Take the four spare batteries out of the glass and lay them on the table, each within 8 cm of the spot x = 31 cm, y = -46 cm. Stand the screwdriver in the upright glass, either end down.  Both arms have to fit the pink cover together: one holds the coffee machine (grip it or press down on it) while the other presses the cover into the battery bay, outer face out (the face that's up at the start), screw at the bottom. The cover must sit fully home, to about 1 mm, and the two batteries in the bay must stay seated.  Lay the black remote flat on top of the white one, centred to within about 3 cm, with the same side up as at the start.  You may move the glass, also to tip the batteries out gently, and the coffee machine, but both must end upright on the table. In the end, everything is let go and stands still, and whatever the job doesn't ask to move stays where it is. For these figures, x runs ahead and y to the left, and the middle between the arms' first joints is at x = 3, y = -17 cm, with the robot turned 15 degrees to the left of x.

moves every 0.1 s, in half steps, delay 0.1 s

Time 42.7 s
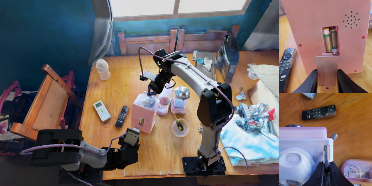C556 R505670357451586487535533587008 L490693319536531588591509460025

R494518472483494502494 L513462511506496481500
R494518472483494502494 L510466510504496486500
R494518472483494502494 L508468510505496488500
R494518472483494502494 L508470510503496489500
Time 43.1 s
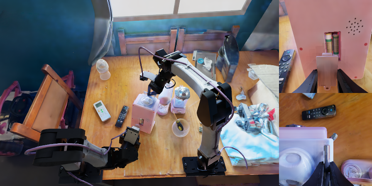C556 R505670357451586487535533587008 L490692320536529589592505461025

R494518472483494502494 L508472510503496489500
R494518472483494502494 L507476508504496491500
R494518472483494502494 L507482505503498494500
R494518472483494502494 L504490503
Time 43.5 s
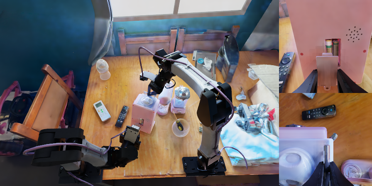C556 R505670357451586487535533587008 L491690321536527589592503462025

R494518472483494502494 L501494502
R494518472483494502494
R494518472483494502494
R494518472483494502494
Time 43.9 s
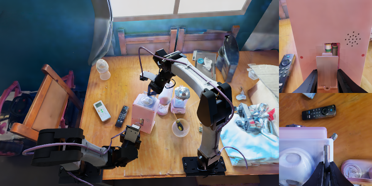C556 R505670357451586487535533587008 L491689322536525590593502462025

R494518472483494502494
R494518472483494502494
R494518472483494502494 L506502506499500498500
R494518472483494502494 L514504513500500496500
R494518472483494502493 L521504518502500495500
R494518472483494502494 L528510519502502495500
R494518472483494502494 L524510510500504496500
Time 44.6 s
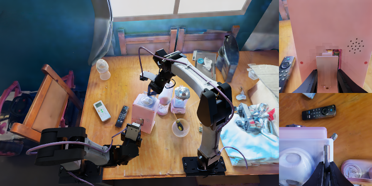C556 R505670357451586487535533587008 L492688324534523591594500465025

R494518472483494502493 L519506501500506496500
R494518472483494502494 L513506495499508498500
R494518472483494502494 L511510494498508501500
R494518472483494502494 L509514495497506504500
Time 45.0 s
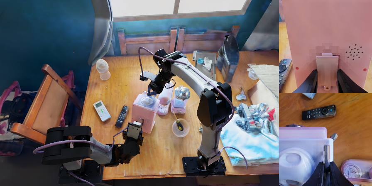C556 R505670357451586487535533587008 L494687326535521591594498465025

R494518472483494502494 L506516494497506504500
R494518472483494502494 L504514495497506504500
R494518472483494502494 L504512495497504504500
R494518472483494502494 L501512497498504505500
